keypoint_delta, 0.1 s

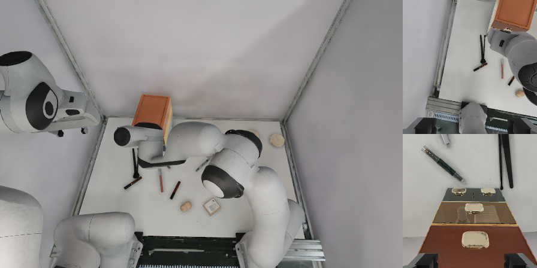R -257 942 626, 7 82 57, -99 1 10, 56. L -396 608 415, 0 100 0, 98 0 17, 61. Camera 1181, 2 83 56, 100 -2 0

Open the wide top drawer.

R497535528502501500493499500 L500500500504500501495500499
